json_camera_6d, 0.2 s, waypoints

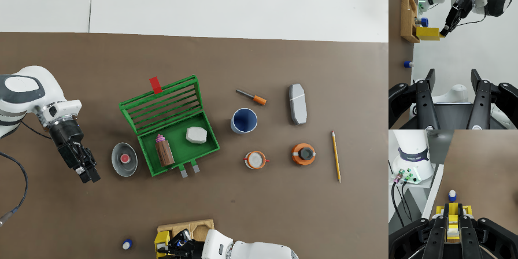R -82 333 672, -83 18 53, -13 -98 12, 15. L -272 130 662, 53 84 -13, 2 -17 -99, 60. Camera 875, 2 -15 -99
{"right": {"position": [-0.082, 0.333, 0.672], "rotation": [-0.540, -0.033, -0.841, -0.133, -0.983, 0.123], "gripper": 0.015}, "left": {"position": [-0.272, 0.130, 0.662], "rotation": [0.850, -0.517, 0.102, 0.018, -0.165, -0.986], "gripper": 0.060}}

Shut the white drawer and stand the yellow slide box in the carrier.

{"right": {"position": [-0.077, 0.333, 0.676], "rotation": [-0.506, -0.079, -0.859, -0.108, -0.982, 0.155], "gripper": 0.000}, "left": {"position": [-0.272, 0.130, 0.662], "rotation": [0.849, -0.518, 0.104, 0.019, -0.166, -0.986], "gripper": 0.060}}
